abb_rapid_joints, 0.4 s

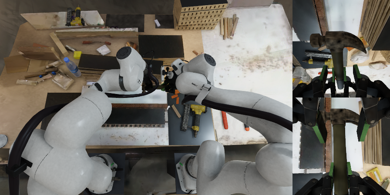R joints 77 -26 -65 -144 8 139 -81, 447 -100 237, 0 49 -87, 100 0 0, 27. L joints -23 -6 -6 -132 -28 135 -98, 452 -36 271, 2 -39 -92, 100 0 2, 58. Camera 53 12 1137, 34 -1 -94, 0 -100 1
T_ROB_R: MoveAbsJ [77.4,-26.0,-65.3,-143.8,7.8,138.8,-80.6], vmax, fine, tool0;
T_ROB_R: g_MoveTo 27.5;
T_ROB_L: MoveAbsJ [-23.0,-5.6,-5.5,-131.6,-28.5,134.6,-97.8], vmax, fine, tool0;
T_ROB_L: g_MoveTo 57.6;

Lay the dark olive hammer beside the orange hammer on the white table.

T_ROB_R: MoveAbsJ [74.1,-28.4,-64.8,-144.1,6.3,137.4,-81.4], vmax, fine, tool0;
T_ROB_R: g_MoveTo 0.4;
T_ROB_L: MoveAbsJ [-19.5,-12.2,-1.7,-131.0,-25.2,123.8,-95.7], vmax, fine, tool0;
T_ROB_L: g_MoveTo 58.3;
